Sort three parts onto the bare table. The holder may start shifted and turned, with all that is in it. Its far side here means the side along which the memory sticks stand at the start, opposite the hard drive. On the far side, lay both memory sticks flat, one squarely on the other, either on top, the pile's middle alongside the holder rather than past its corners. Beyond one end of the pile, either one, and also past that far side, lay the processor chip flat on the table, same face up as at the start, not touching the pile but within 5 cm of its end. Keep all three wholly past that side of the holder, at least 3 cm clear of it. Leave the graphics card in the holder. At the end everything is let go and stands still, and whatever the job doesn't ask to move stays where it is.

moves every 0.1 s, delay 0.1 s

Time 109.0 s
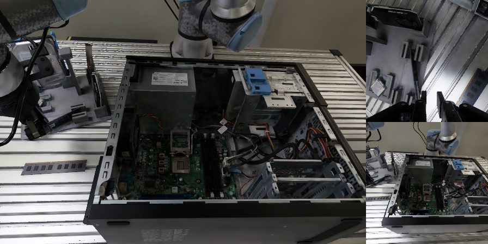C550 R430599326492597522557523421019

R494500529482488492500
R496504521489492495500
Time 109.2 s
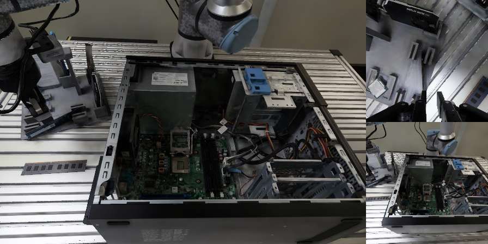C550 R429599332497600509565509424019

R497505516493495497500
R499504507
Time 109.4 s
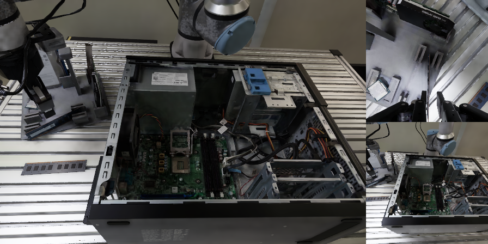C550 R428600336500600502569501427019

R499501504
hold
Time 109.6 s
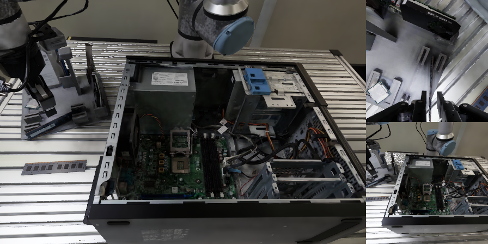C550 R428601337500600500570500428019

hold
R500507500
R499514500
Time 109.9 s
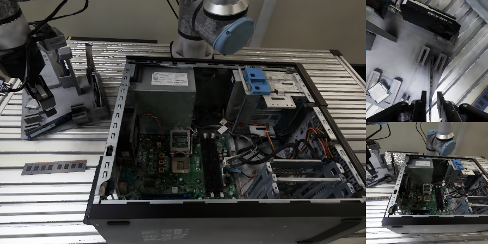C550 R427601337500600500570500428019

R500520501
R500519501
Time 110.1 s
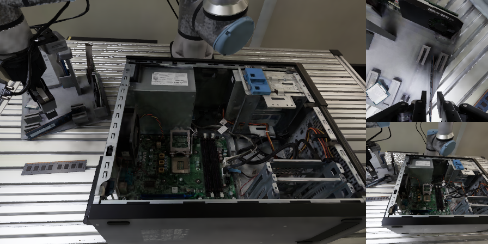C550 R427604337500600500570500428019

R501515501
R500512500
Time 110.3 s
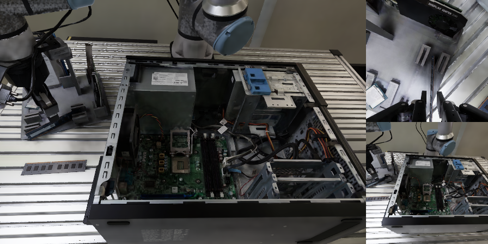C550 R427607337500600500570500428019

R500506500
R500503500
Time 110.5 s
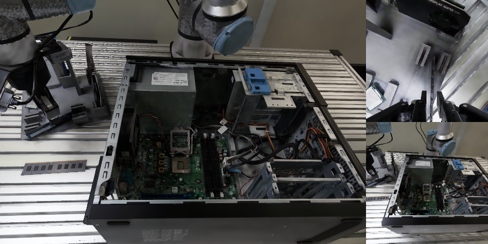C550 R427608337500600500570500428019

R501501501500501500481
R501501501500501500481
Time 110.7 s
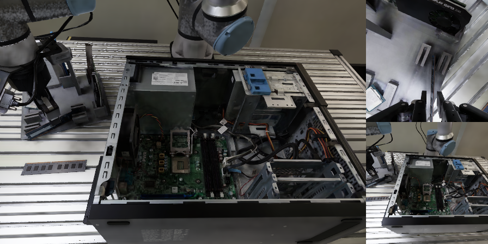C550 R427609337500600500570500428019

R500501500500500500481
R500499500500500500494
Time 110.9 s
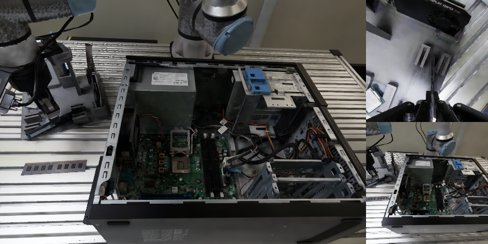C550 R427609337500600500569500428006

R500500500
hold
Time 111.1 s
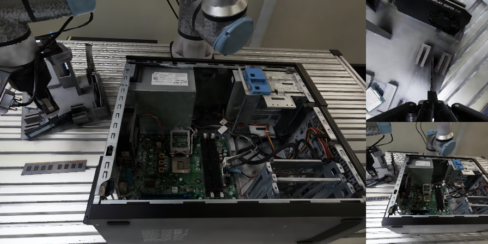C550 R427609337500600500569500428001

hold
hold
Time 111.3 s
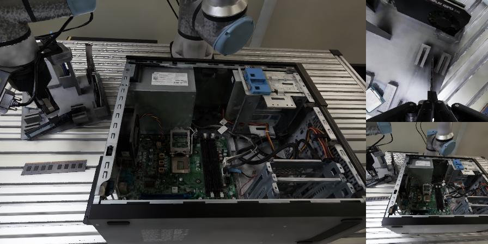C550 R427609337500600500569500428001

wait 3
R500495500
R500491500
R499480500
R499473499
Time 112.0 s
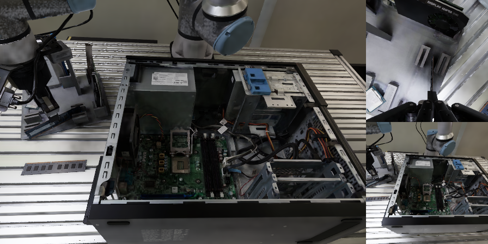C550 R428607338501600500569500428001

R499473499
R499478500
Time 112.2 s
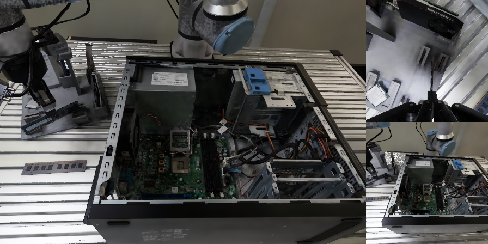C550 R428602337501600500569500428001

R499487500
R499493500
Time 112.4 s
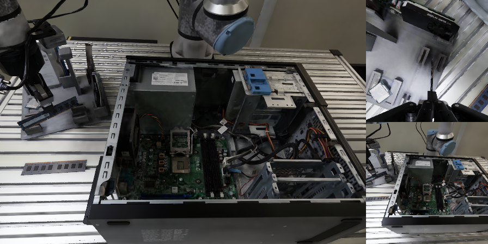C550 R428599338501600500569500428001

hold
hold
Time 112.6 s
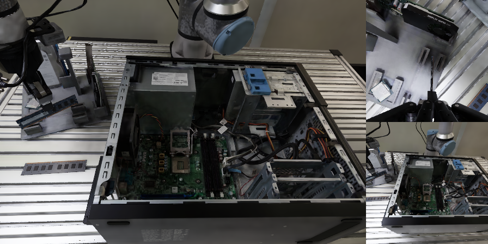C550 R428598338501600500569500428001

hold
R502499490501501501499
R504499482503502502499
R508502469512507505499
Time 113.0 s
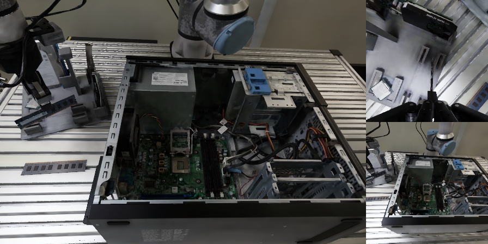C550 R428598336500600501568501427001

R509504464520512509499
R510507462528518513499
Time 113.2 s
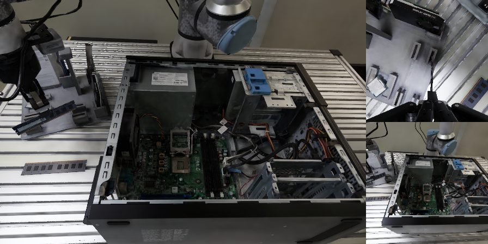C550 R429598330496600509565509424001

R509509467531520514499
R508511472532520514499
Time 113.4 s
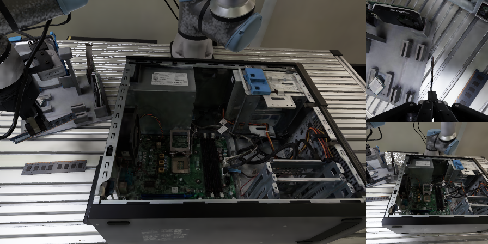C550 R431599324490596528554529421001

R507511474531520514499
R507512478529518513499
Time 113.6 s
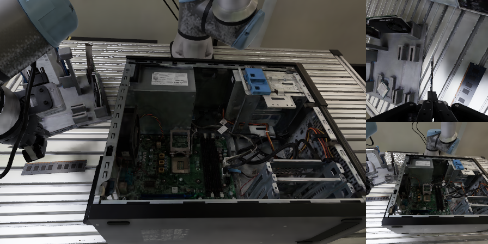C550 R432601318486587548540549423001

R506513480527517512499
R506515484523514510499
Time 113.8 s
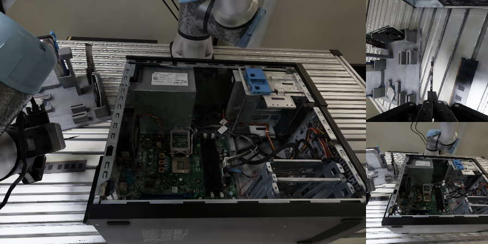C550 R433602314486575565526566429001

R505516485520513509499
R505519488514509507499
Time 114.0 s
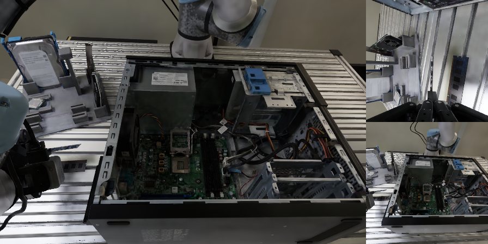C550 R434605311488564576515577438001

R504521489510506505499
R503518494504502502499
